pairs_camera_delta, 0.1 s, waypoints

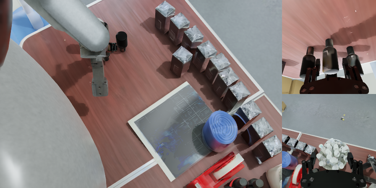R 366 192 633, 54 -36 76, 74 63 -24, 69. L -117 -136 1021, -2 -3 100, -100 4 -2, 48. Camera 974, 0 -38 -93

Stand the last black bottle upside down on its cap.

L: position x=+2 y=-3 z=-25 rotation rx=+0.0 ry=+0.1 rz=+0.0 grip=+1
